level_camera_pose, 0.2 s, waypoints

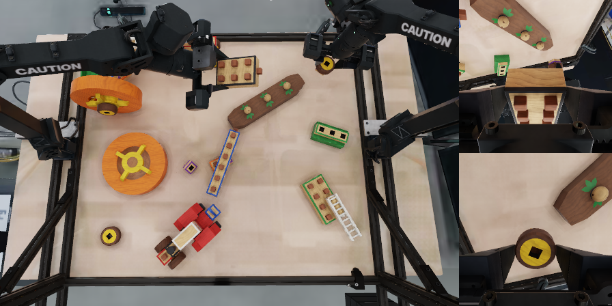R 279 715 404, -10 99 8, -98 -11 15, 51. L -14 588 310, 78 62 12, 3 -22 97, 63. Camera 805, 0 98 20, 100 0 0
R570679351490599508402489515051 L496647327578562512503478597063

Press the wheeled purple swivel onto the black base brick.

R550663348454586524411455491011 L496647328578562512503477597023
